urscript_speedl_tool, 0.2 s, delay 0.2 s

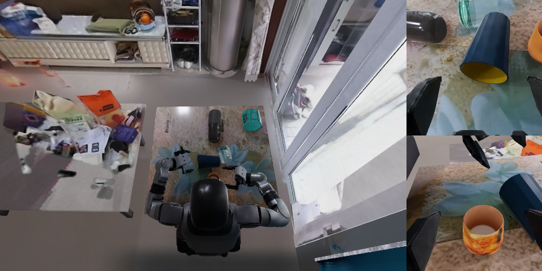R 95 1075 405, -95 24 17, 18 1 98, 81. L -61 1076 487, 72 59 37, 26 27 -93, 81. Camera 1182, 0 86 51, 100 0 0

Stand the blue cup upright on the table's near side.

speedl(in_tool([0.000, 0.000, 0.000, 0.00, 0.00, 0.00]), a=5) # right
rq_move(1) # right
speedl(in_tool([-0.008, 0.015, 0.046, -0.16, -0.23, 0.32]), a=5) # left
rq_move(0) # left
